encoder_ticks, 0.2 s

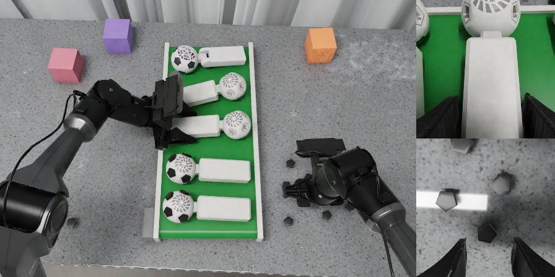R joints 21 83 -61 -1 66 21, 249 -201 38, 9 4 -99, 8 -100 -3, 38. L joints -14 115 -86 -55 64 98, 398 58 58, 2 -75 -66, -100 -2 -1, 58. Camera -1 0 850, 42 2 -91, 3 -100 -1
2282,2990,1359,2041,2794,2287,38,1889,3359,1072,1419,2779,3164,58

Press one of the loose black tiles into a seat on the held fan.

2282,2988,1359,2037,2790,2286,37,1889,3359,1072,1419,2779,3164,58
